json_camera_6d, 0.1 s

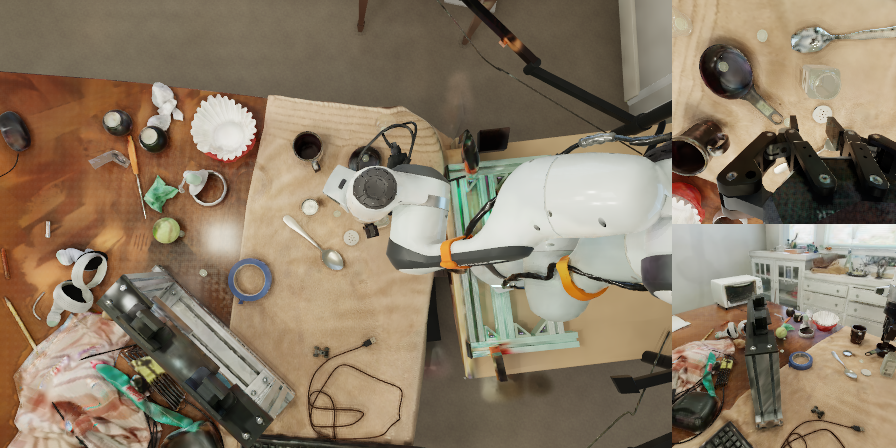R 62 -32 1121, 0 7 100, 25 97 -7, 40. Camera 1252, -1 -8 -100
{"arm": {"position": [0.062, -0.032, 1.121], "rotation": [0.968, -0.250, 0.020, 0.251, 0.966, -0.070], "gripper": 0.040}}

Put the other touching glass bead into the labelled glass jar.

{"arm": {"position": [0.021, -0.030, 1.148], "rotation": [0.875, -0.484, 0.034, 0.485, 0.872, -0.073], "gripper": 0.040}}
